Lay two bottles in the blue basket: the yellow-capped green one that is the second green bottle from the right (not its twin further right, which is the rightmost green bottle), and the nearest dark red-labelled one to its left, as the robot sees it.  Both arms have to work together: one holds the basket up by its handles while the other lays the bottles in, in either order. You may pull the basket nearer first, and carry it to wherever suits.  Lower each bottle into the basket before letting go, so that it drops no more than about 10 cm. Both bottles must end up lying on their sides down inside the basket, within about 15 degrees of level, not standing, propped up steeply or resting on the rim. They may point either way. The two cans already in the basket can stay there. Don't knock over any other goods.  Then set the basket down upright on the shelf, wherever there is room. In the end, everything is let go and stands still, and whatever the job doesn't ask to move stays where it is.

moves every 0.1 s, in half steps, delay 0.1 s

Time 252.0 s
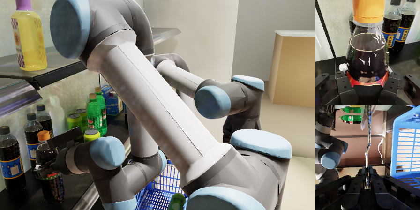C521 R501643469476511404503599510006 L417613418425545548554500584058

L547492518493502489490
L547492521493502489490
L547492521493500489490
L536492517494500492490
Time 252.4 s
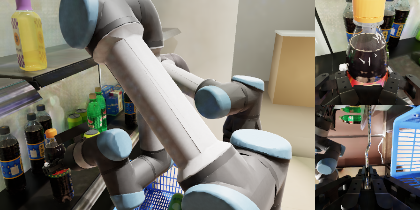C521 R501643469476511404503599510006 L423613421428551547554500584058

L536492517494500492490
L536494517494502492490
L540494518492502491490
L544494519493502489490
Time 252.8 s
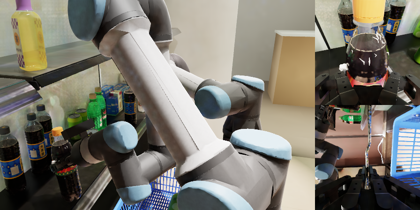C521 R501643469476511404503599510006 L428613422430555545554500584058

L546494520493502489490
L546494520493502489490
L547494521493502489490
L547494521493502489490
